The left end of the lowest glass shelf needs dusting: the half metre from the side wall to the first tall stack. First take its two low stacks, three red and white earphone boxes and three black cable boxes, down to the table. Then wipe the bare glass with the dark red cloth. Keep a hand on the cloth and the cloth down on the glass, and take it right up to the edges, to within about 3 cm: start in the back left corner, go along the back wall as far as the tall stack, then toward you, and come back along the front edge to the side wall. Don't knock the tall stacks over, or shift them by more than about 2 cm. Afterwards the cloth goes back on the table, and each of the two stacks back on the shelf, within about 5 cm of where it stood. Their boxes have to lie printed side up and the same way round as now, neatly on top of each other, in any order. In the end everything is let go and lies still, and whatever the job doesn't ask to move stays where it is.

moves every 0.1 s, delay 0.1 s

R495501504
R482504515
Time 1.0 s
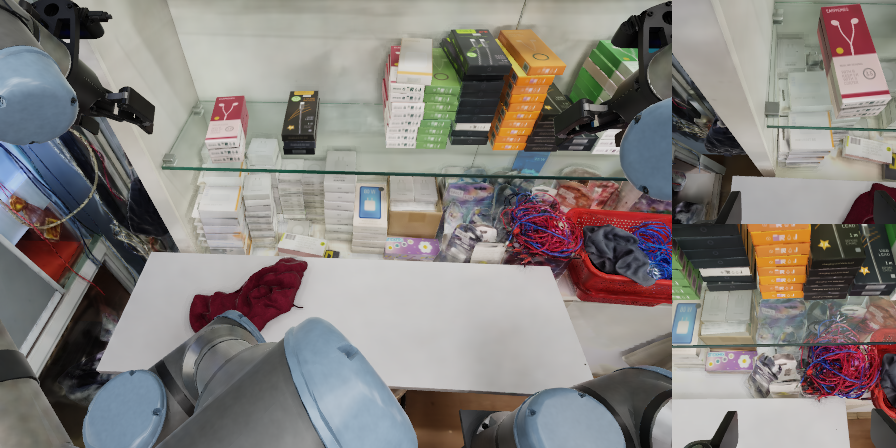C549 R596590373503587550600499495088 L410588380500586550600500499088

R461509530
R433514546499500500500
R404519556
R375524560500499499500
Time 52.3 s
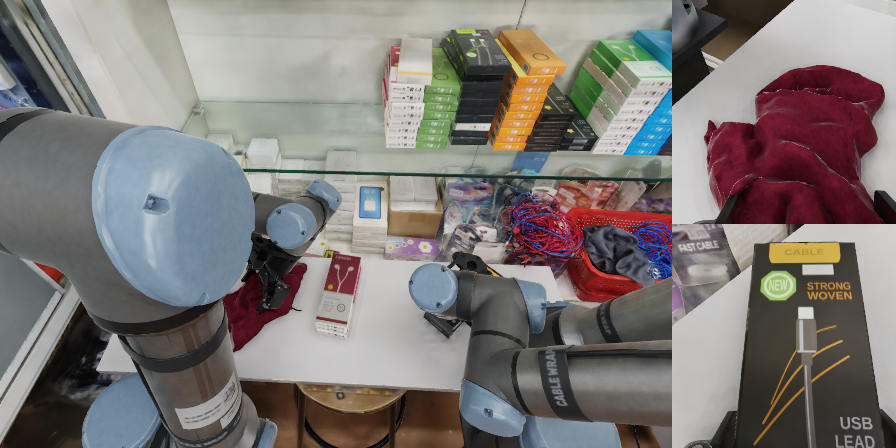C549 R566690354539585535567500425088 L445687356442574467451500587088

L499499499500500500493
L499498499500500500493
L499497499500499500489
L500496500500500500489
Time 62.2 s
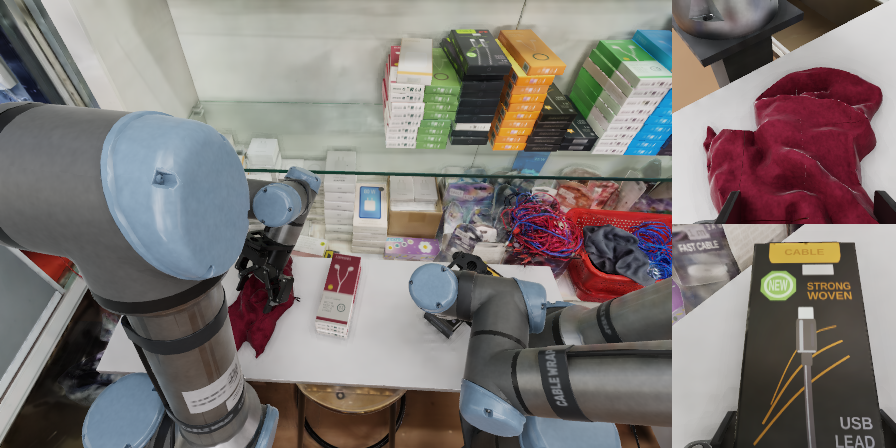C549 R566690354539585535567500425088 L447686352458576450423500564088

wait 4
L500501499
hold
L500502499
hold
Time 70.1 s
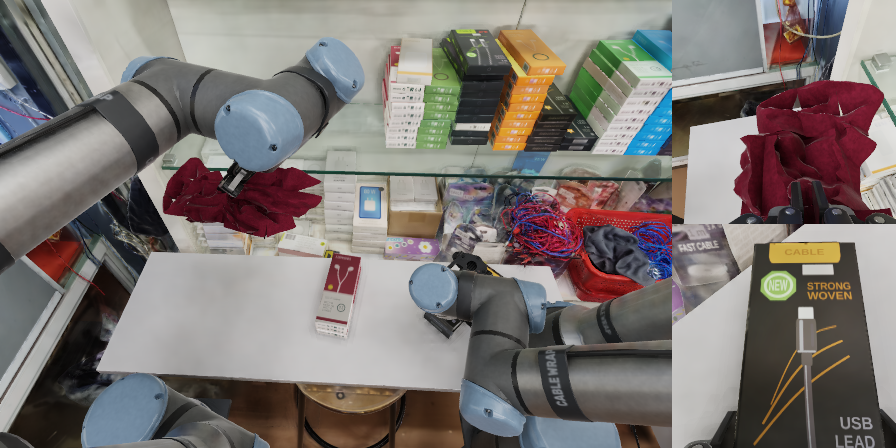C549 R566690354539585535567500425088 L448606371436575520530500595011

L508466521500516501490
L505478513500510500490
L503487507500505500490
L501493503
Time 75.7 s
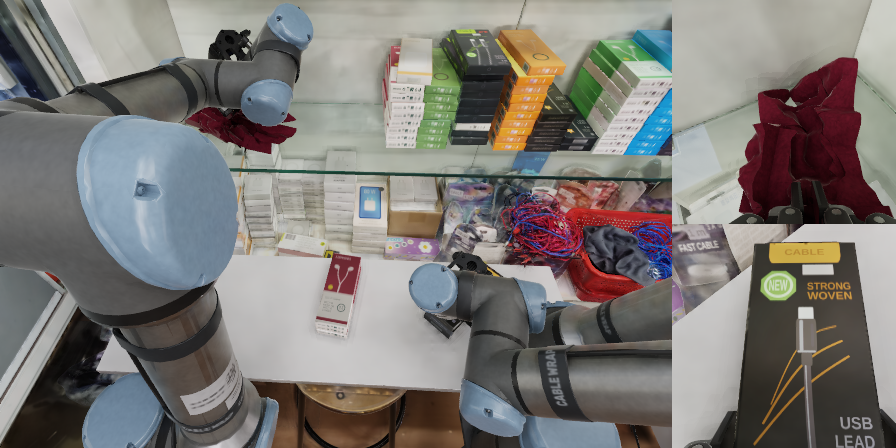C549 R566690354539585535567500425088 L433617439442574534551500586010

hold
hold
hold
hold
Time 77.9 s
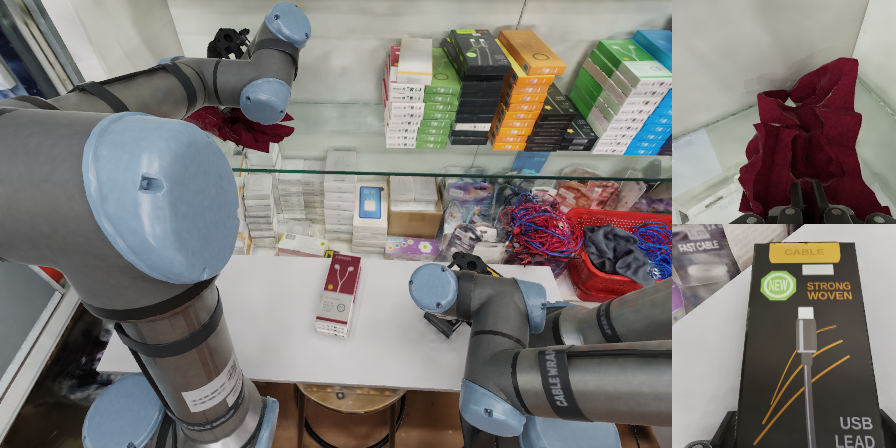C549 R566690354539585535567500425088 L432617441442573535552501586010

L497497504501501500490
L497498503
L497498503500501501490
L497498503
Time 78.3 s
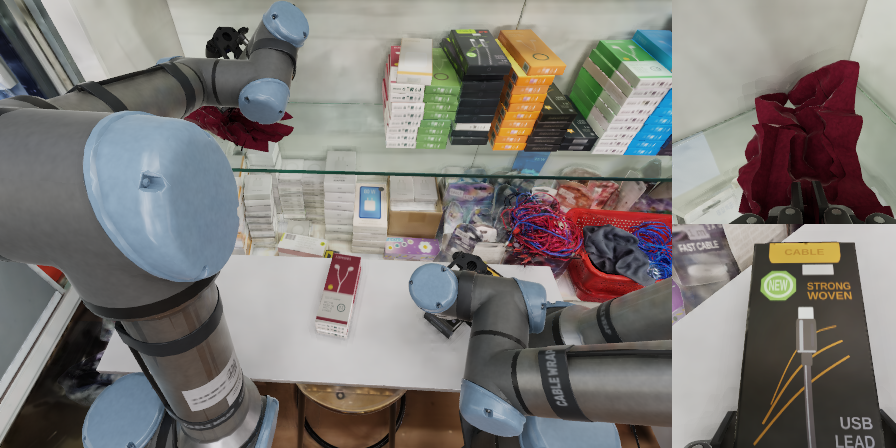C549 R566690354539585535567500425088 L431617441442573536552500585010

L497498503500501501490
L498498502
L498498502
L499498501
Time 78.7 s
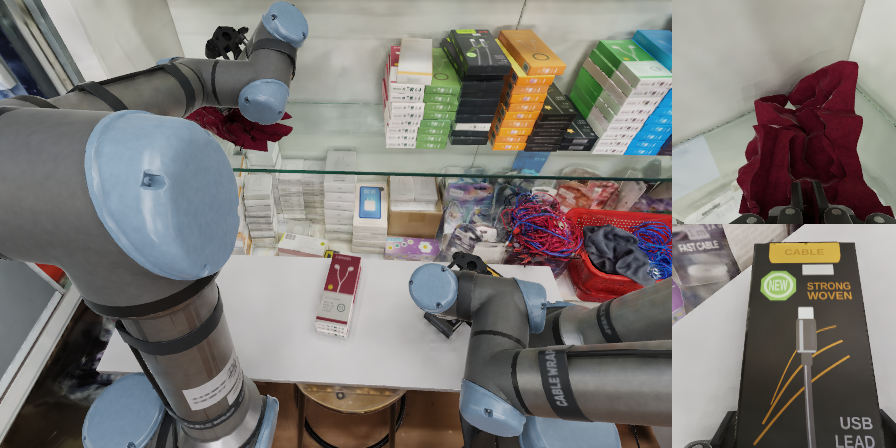C549 R566690354539585535567500425088 L431617442442573536553501585010

L499498501
hold
hold
hold
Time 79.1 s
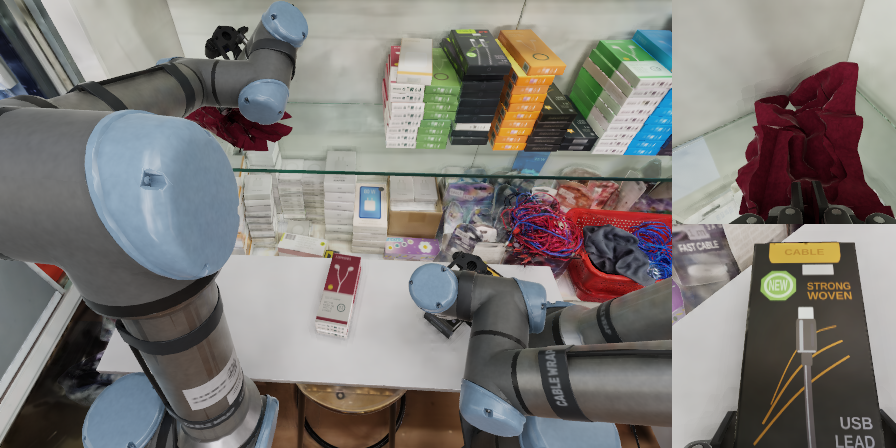C549 R566690354539585535567500425088 L431616442442573536553501585010

hold
hold
hold
hold
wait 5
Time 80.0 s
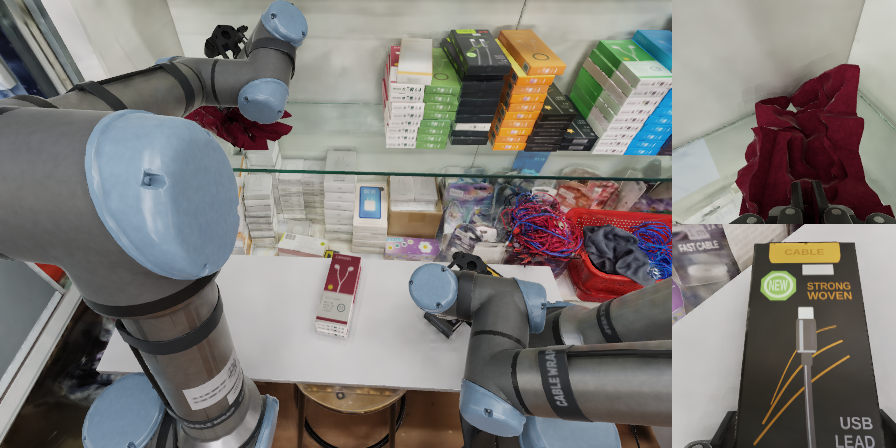C549 R566690354539585535567500425088 L430616442442573536553500585010

hold
hold
hold
hold
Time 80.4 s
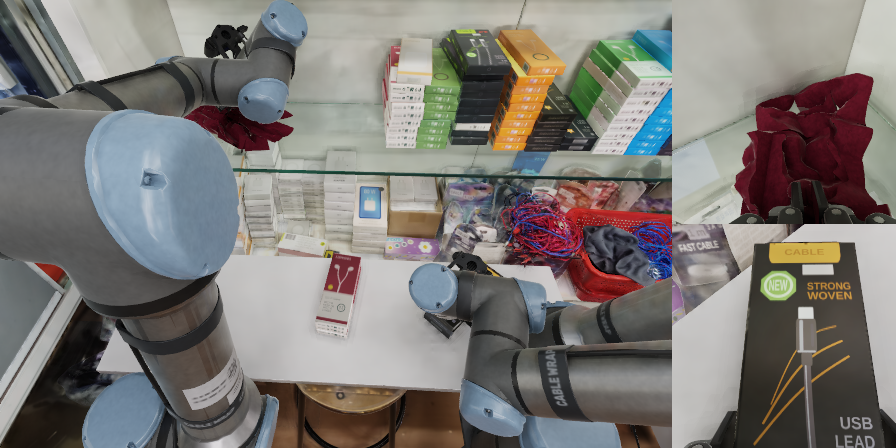C549 R566690354539585535567500425088 L430616442442573536553500585010

hold
hold
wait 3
L501501501497502502490
L501501502493504504490
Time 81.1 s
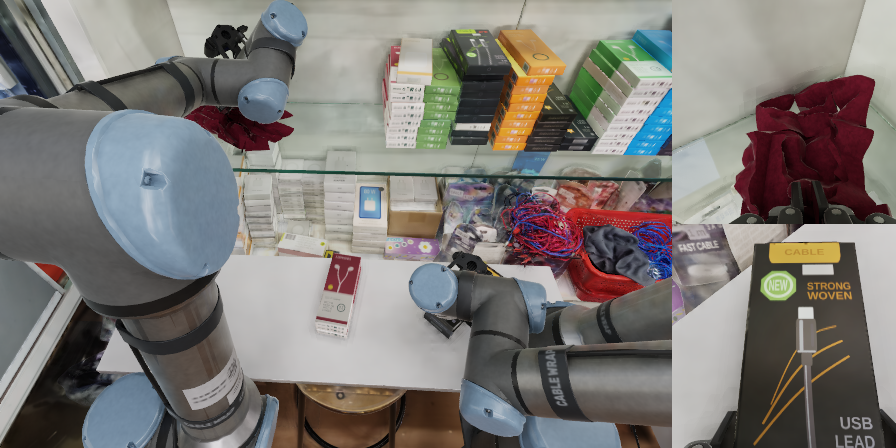C549 R566690354539585535567500425088 L430616442442573536553500585010

L502501504487506508490
L503500505482508511490
L504500506478510514490
L504500507476511515490
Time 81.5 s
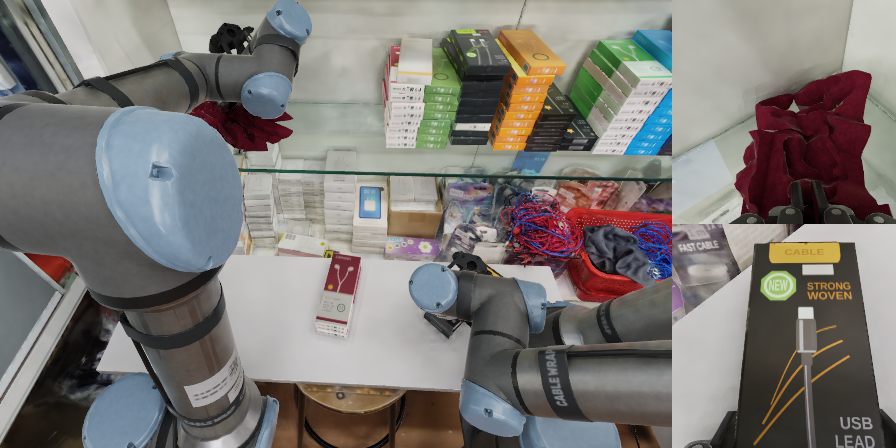C549 R566690354539585535567500425088 L431616443439572531557513581010

L501501505480515513490
L498501502485519510490
L494501500490524506490
L491501498494528503490
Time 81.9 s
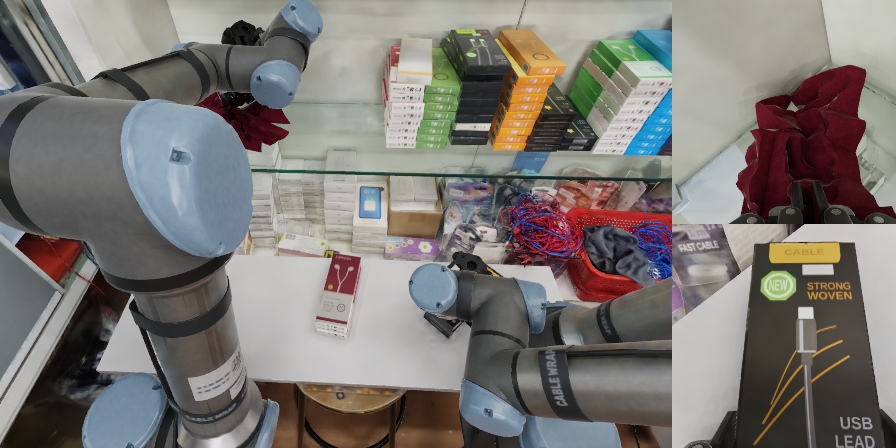C549 R566690354539585535567500425088 L431617444435571528563530571010

L488500496496530501490
L486499495498532500490
L483499495499532499490
L481499495500532498490
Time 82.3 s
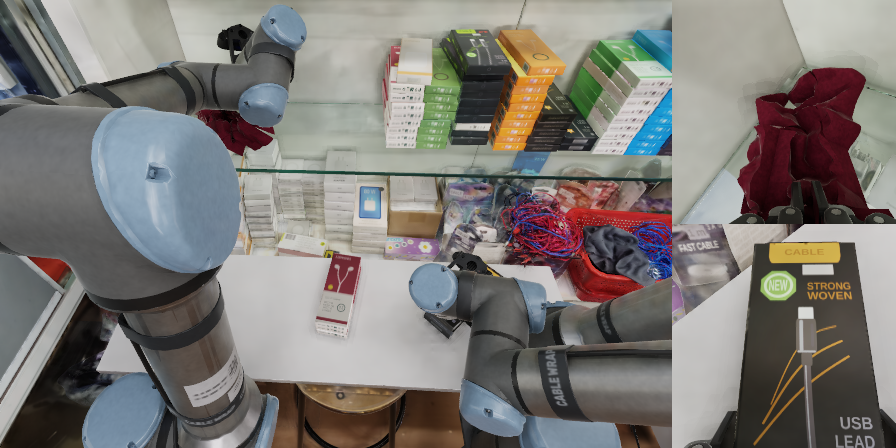C549 R566690354539585535567500425088 L429617444443572539578534552010

L485499496500525498490
L485499496501523498490
L485499496501523498490
L494499497501520498490
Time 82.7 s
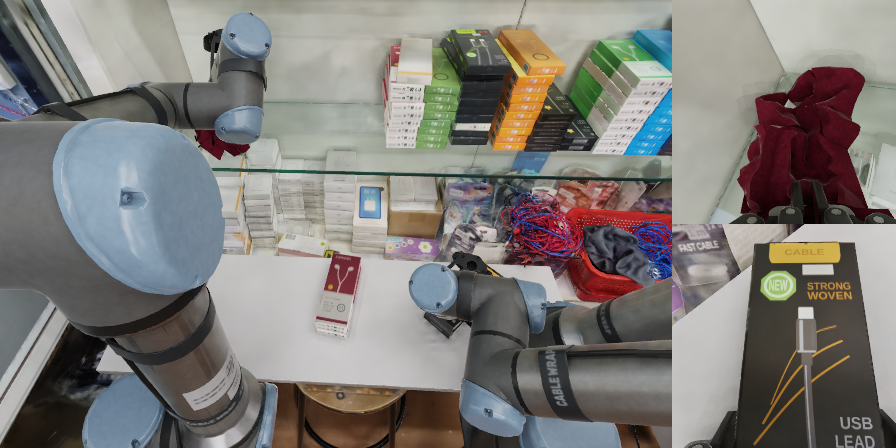C549 R566690354539585535567500425088 L425617443455573551589532533010

L503499497500517499490
L512499498500514499490
L514499498500510499490
L518499498500508499490
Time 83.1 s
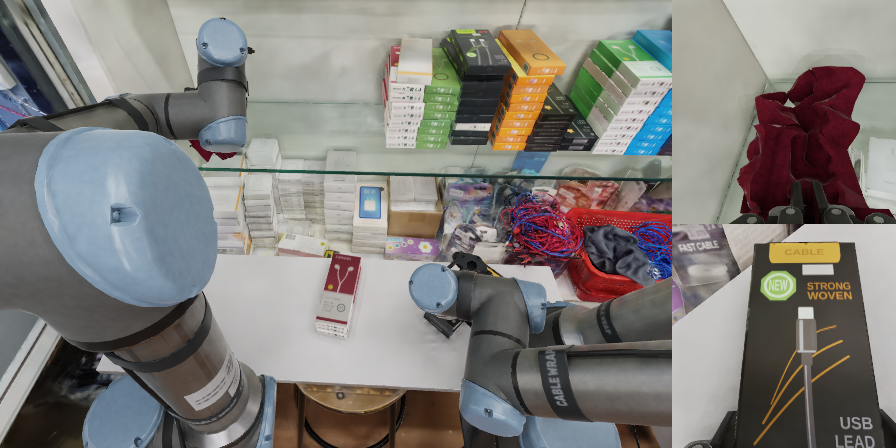C549 R566690354539585535567500425088 L426617442465573558593531518010

L520499498500507500490
L522499499500506500490
L524499499500506500490
L525499499500506500490
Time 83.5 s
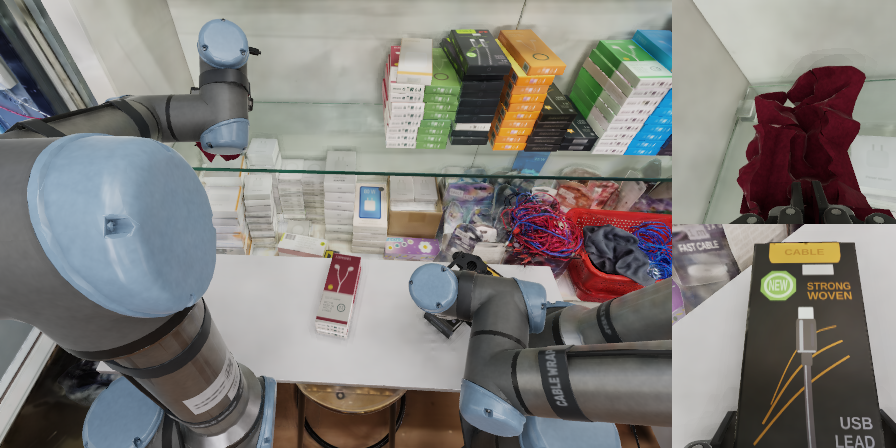C549 R566690354539585535567500425088 L429617442468573560594530514010

L525499499500506500490
L526499499500506499490
L523499499500505499490
L523499499500505499490
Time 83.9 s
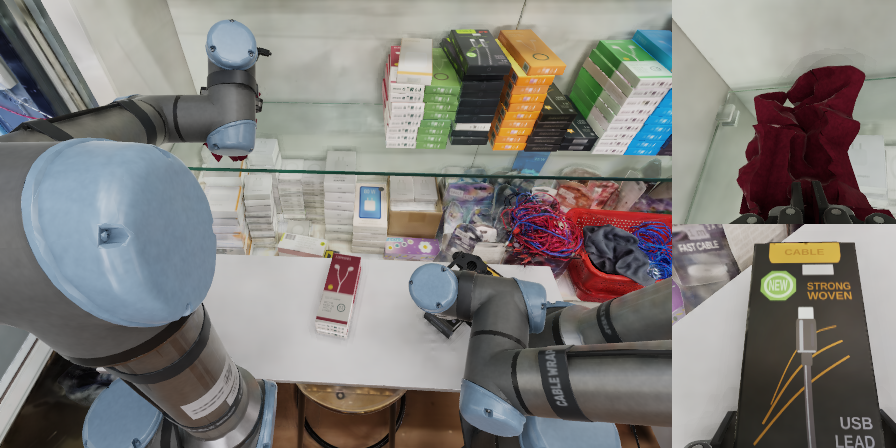C549 R566690354539585535567500425088 L436617442471574561595530508010

L523499499500505500490
L524499499500506500490
L525499499500506500490
L526499499500506500490
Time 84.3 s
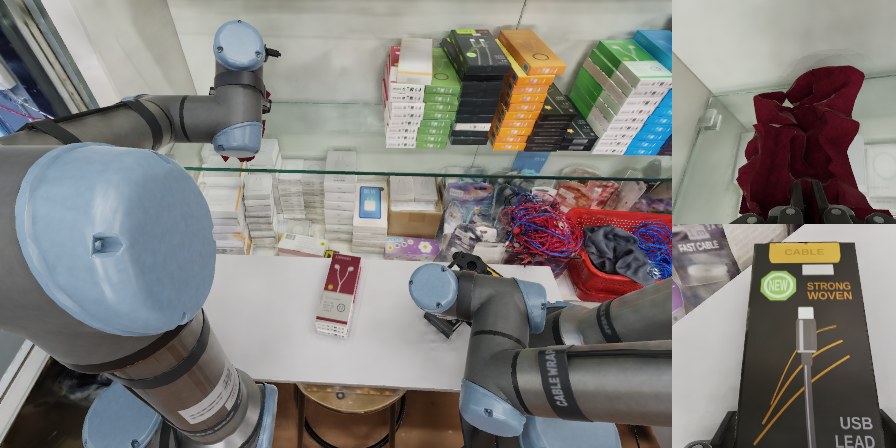C549 R566690354539585535567500425088 L441617442474574562595530505010

L526499499500506499490
L526499499500506499490
L524499500500506499490
L524499500500505500490
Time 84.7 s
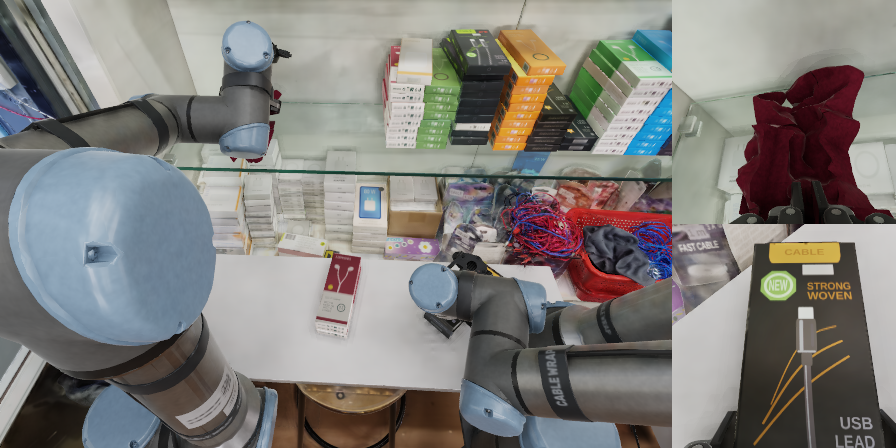C549 R566690354539585535567500425088 L447617441477574563596529500010

L524499500500505500490
L525499500500505500490
L525499501500505499490
L525500501500506499490
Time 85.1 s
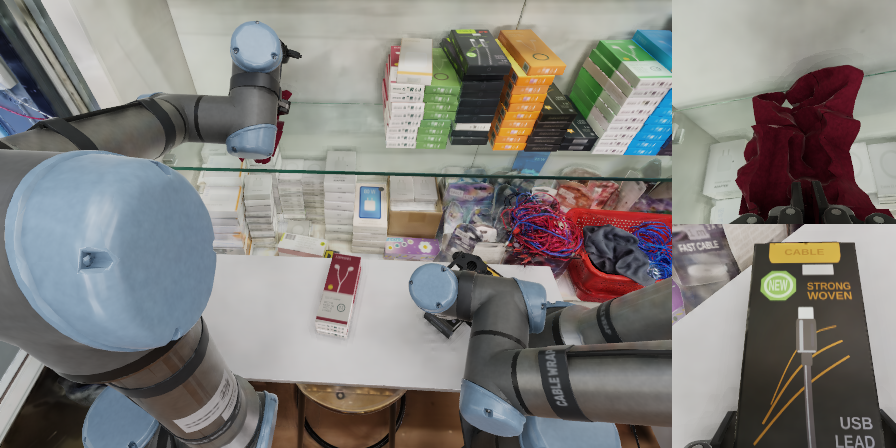C549 R566690354539585535567500425088 L453617441480574564596529496010

L525500501500506499490
L526500501500506499490
L525499500500505499490
L525499500500505499490
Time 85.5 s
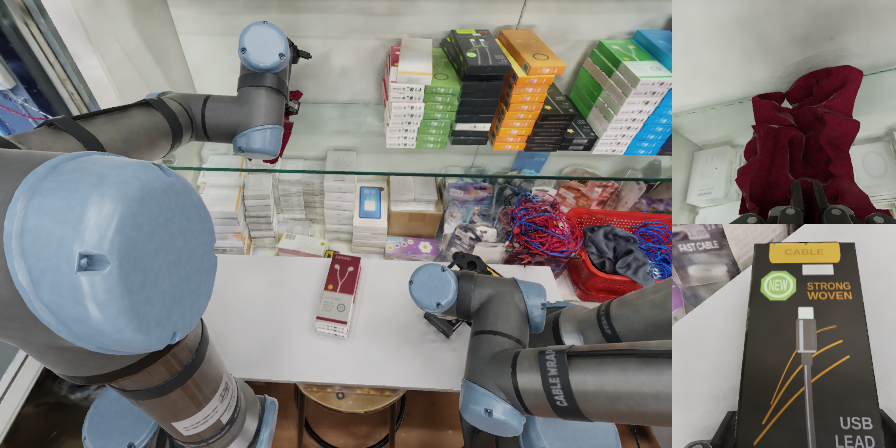C549 R566690354539585535567500425088 L459617442484574565596528492010

L525499501500505499490
L525499501500505499490
L525500501500505499490
L525500501500505499490
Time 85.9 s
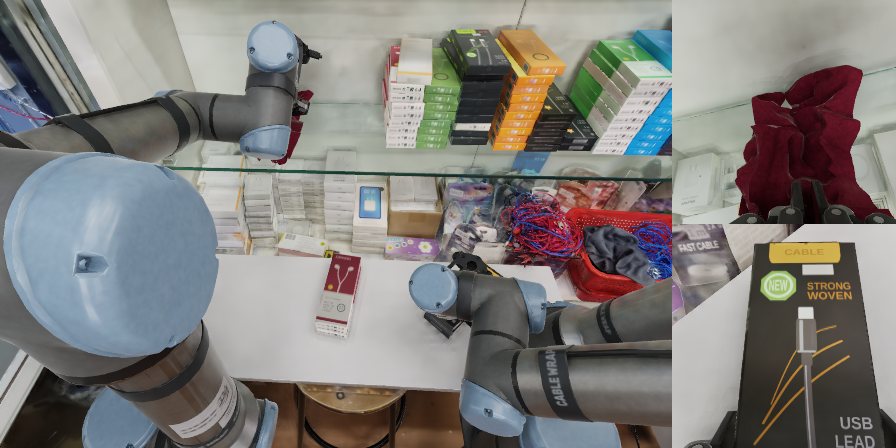C549 R566690354539585535567500425088 L465617442487574566595527488010

L525500501500505499490
L525499501500505499490
L524499501500505499490
L525499501500505500490
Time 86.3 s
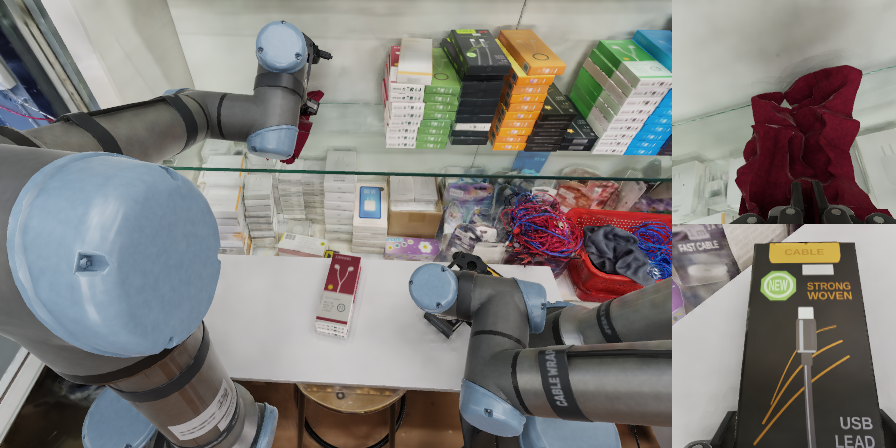C549 R566690354539585535567500425088 L471617442491574566595526484010

L525499500500505500490
L525500500499505500490
L524500500499505499490
L522500501499505499490
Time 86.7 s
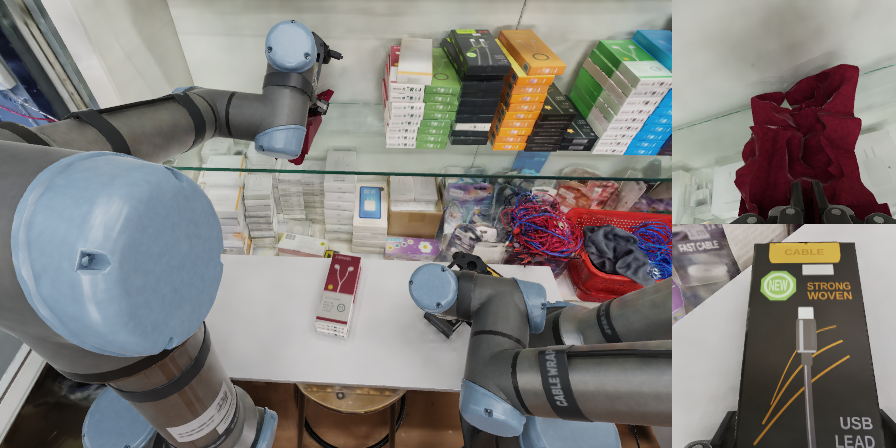C549 R566690354539585535567500425088 L477617442494575566594526480010

L521500501500504499490
L519500501500504499490
L517500500500504500490
L516499500500503500490
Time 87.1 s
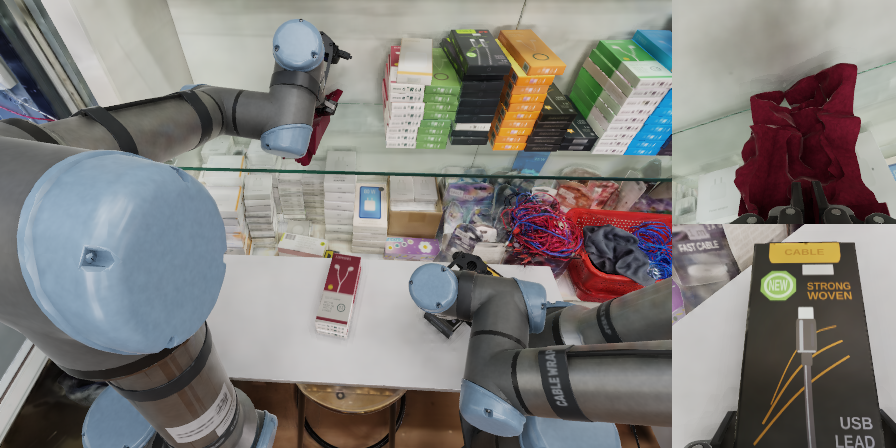C549 R566690354539585535567500425088 L482617442497575566594525476010

L514499500500503500490
L512499501
L511499501500502499490
L510499501
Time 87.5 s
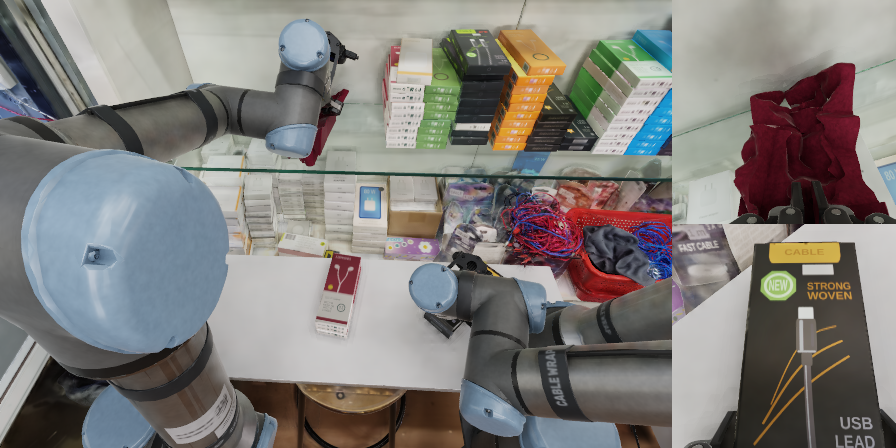C549 R566690354539585535567500425088 L485617442498575566593525474010

L509499501500502499490
L509499500
L508500500
L507500500500502500490
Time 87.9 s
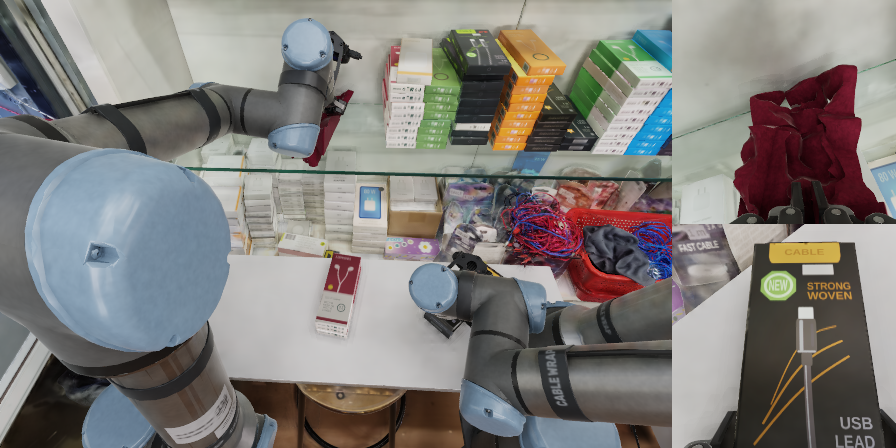C549 R566690354539585535567500425088 L487617442500575566593524473010

L506500500
L506499501
L505499501
L505499501
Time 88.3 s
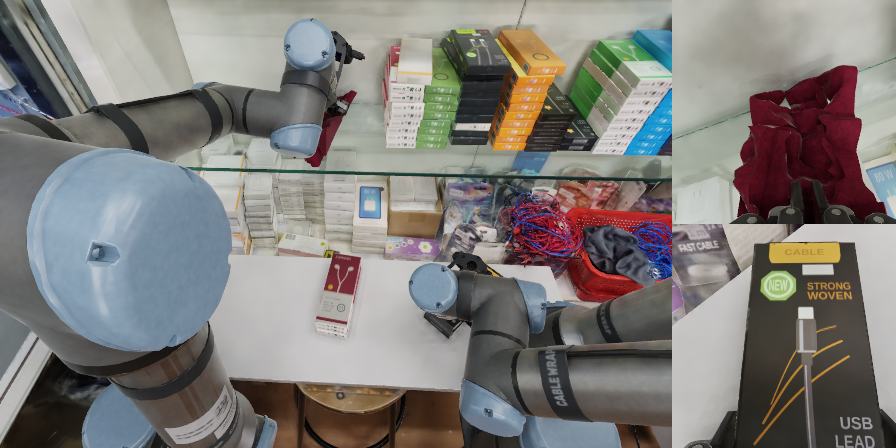C549 R566690354539585535567500425088 L489617442501575566593524472010

L505499500
L505499500500501500490
L504499500
L504499500
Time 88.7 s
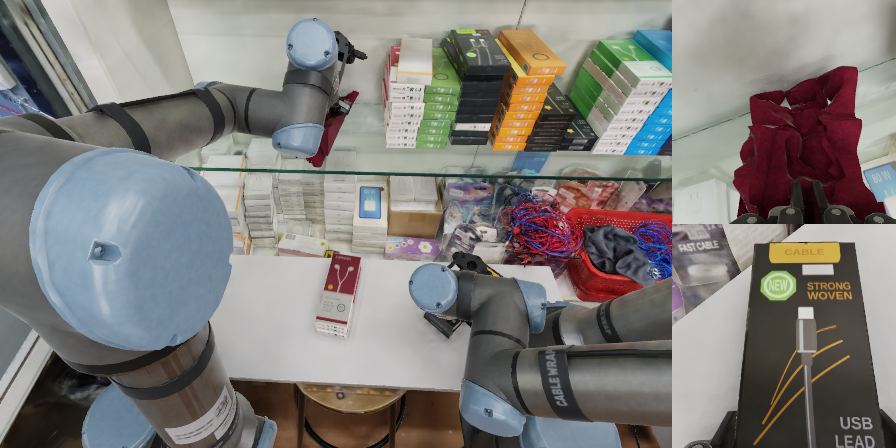C549 R566690354539585535567500425088 L490617442501575566593524471010

L504500500
L505500501500502500490
L505500501
L504499501
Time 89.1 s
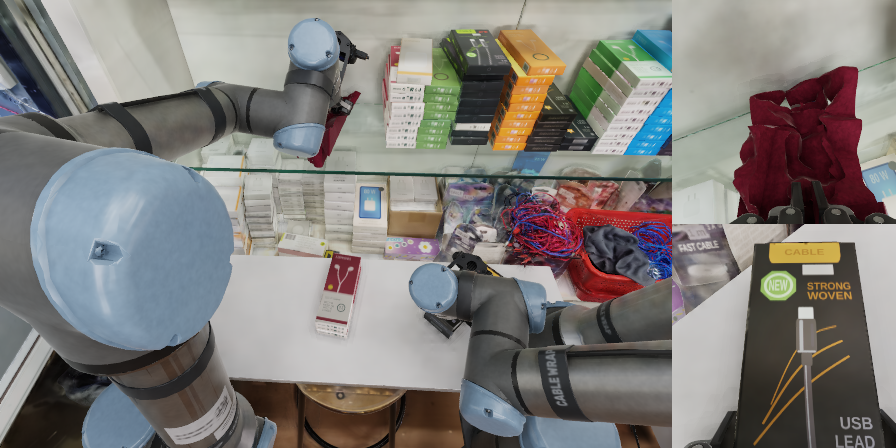C549 R566690354539585535567500425088 L491617442502575566592524470010

L503499501
L502499500
hold
hold
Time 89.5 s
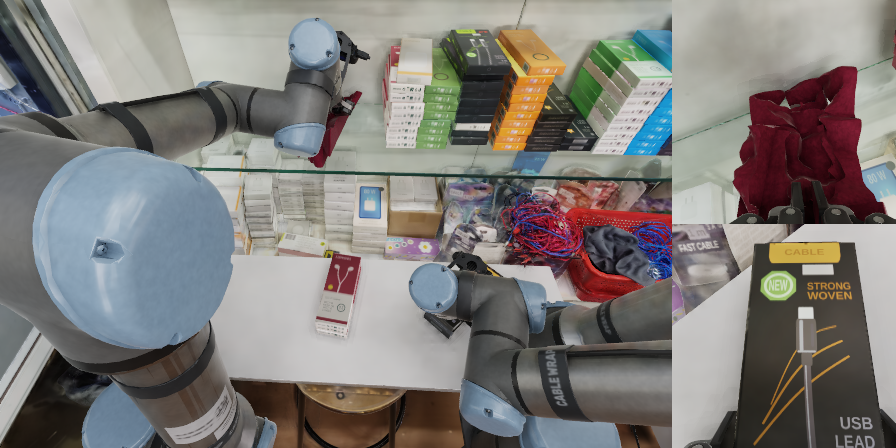C549 R566690354539585535567500425088 L492617442502575566592524469010

hold
hold
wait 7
L501499501501503502490
L503499502502506503490
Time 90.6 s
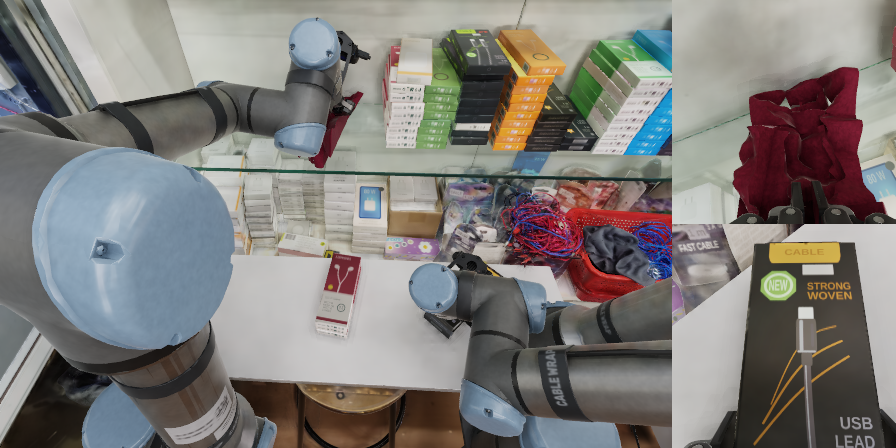C549 R566690354539585535567500425088 L492617442502575566592524469010

L503499502502506503490
L504500502502507504490
L503501502502508505490
L503502502502508505490
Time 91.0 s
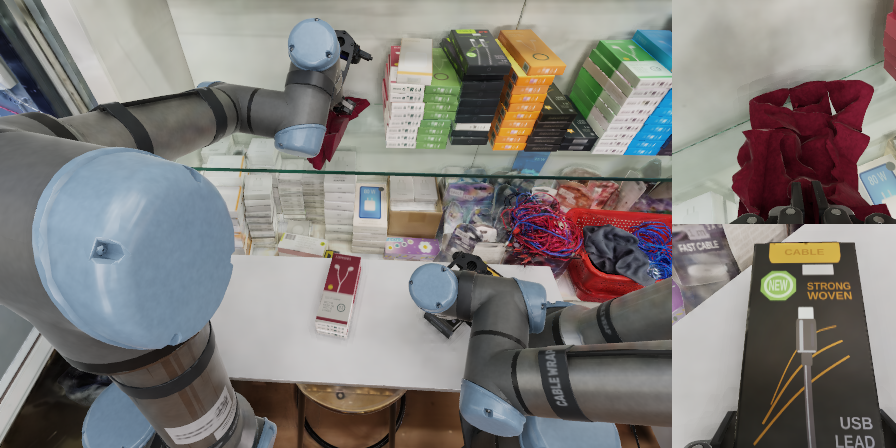C549 R566690354539585535567500425088 L493616443504574567590527465010

L503502502502508506490
L503502502502508505490
L503502501502506504490
L503502501502506504490
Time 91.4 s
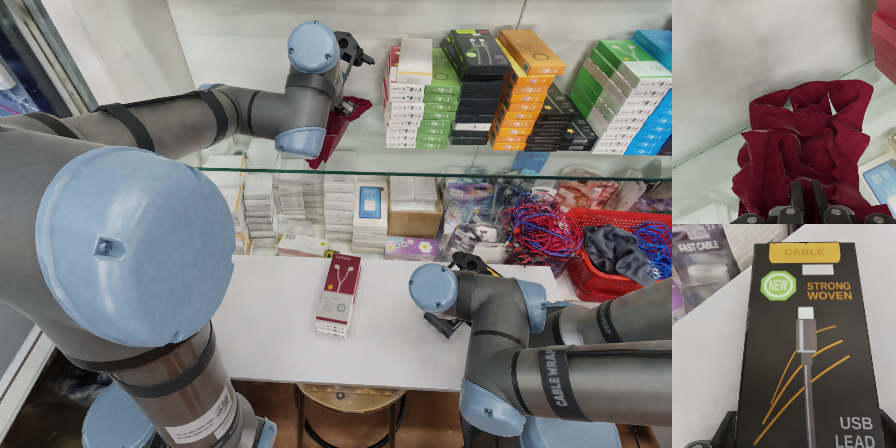C549 R566690354539585535567500425088 L494616443505573569585532459010

L503502501502506504490
L503502501502507504490
L504502502502507505490
L504502502502508505490
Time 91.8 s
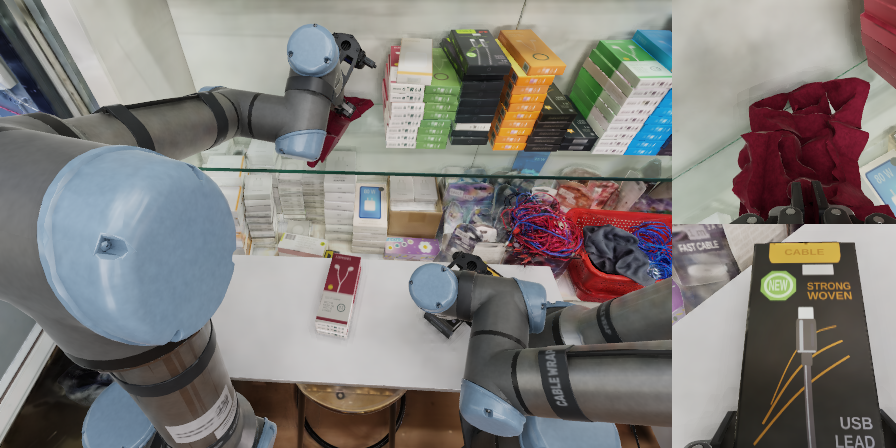C549 R566690354539585535567500425088 L494616444506571570582536456010

L503502502501507504490
L503502502502507504490
L503502501502507504490
L503502501502506504490
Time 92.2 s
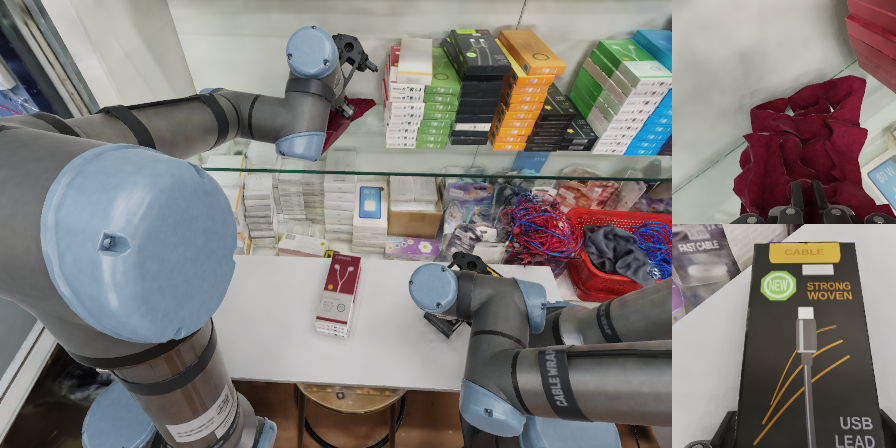C549 R566690354539585535567500425088 L495615444508571570578539452010

L502502501501505503490
L501502501500503502490
L500502500
L500502500
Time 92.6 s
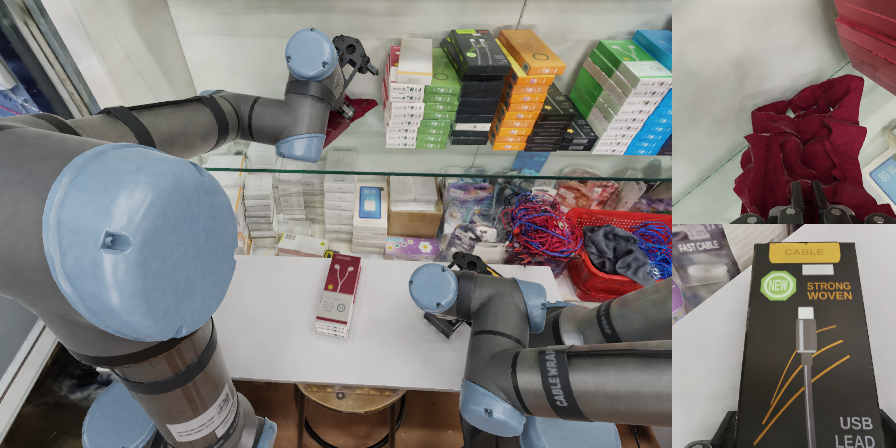C549 R566690354539585535567500425088 L496615444509570571575542449010

hold
hold
hold
hold
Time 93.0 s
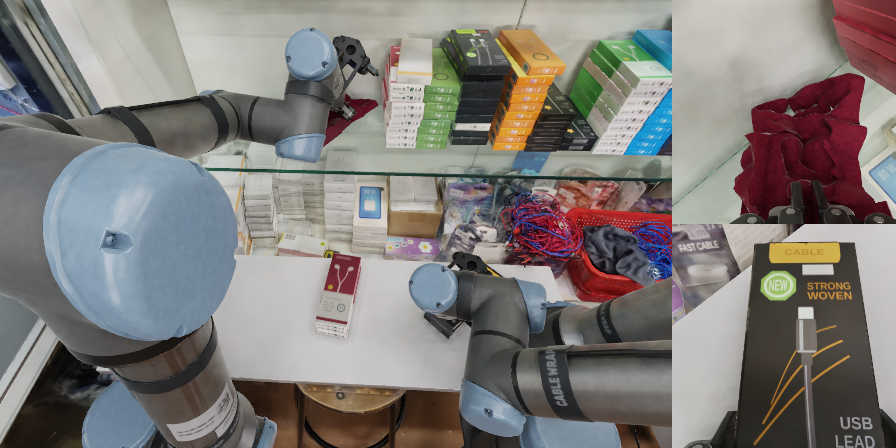C549 R566690354539585535567500425088 L496616444509570571575542449010

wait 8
L506500500500499500490
L512500499500498499490
L514500499
L512501493
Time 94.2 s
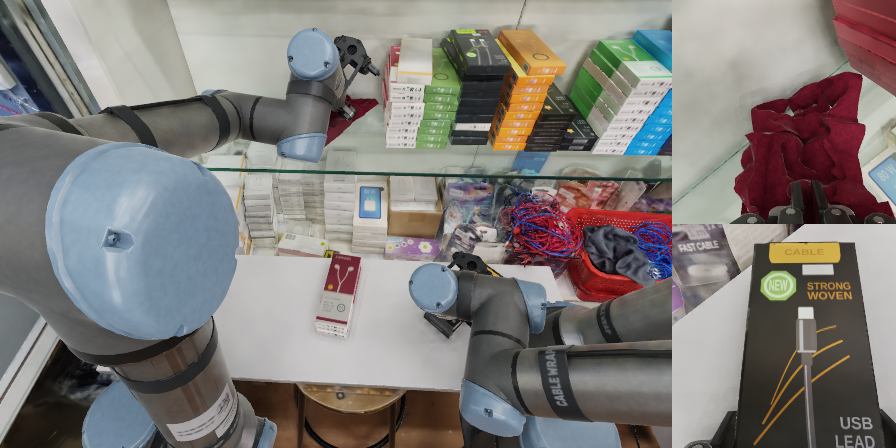C549 R566690354539585535567500425088 L497616444509570571576542449010

L508501487499498499490
L504501482
L502501477
L501500478
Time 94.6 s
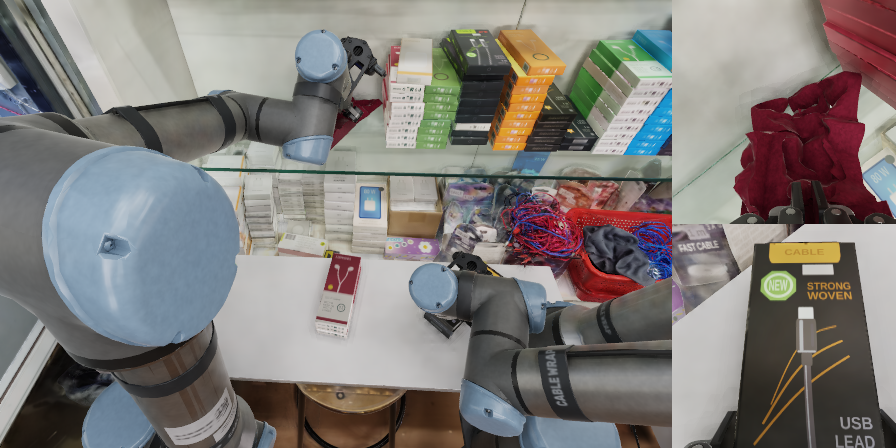C549 R566690354539585535567500425088 L499616442508570570577541450010

L500500477
L500501477
L499501476500499500490
L499501475
